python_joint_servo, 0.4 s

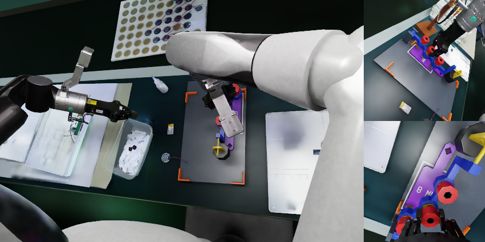R joints 100 14 -121 -79 -18 -50 48, 423 -39 88, -1 0 -100, -45 89 1, 30. L joints -82 73 102 -93 -74 36 -53, 369 207 151, 1 -76 -64, -70 -47 54, 0. Camera 145 -199 773, 29 36 -89, 11 -93 -34
right.servo_j([1.752, 0.251, -2.106, -1.375, -0.309, -0.867, 0.835])
right.gripper.move(0.030)
left.servo_j([-1.439, 1.275, 1.781, -1.632, -1.299, 0.634, -0.932])
left.gripper.move(0.000)

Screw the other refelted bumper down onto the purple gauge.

right.servo_j([1.772, 0.254, -2.136, -1.402, 0.069, -0.412, 1.043])
right.gripper.move(0.000)
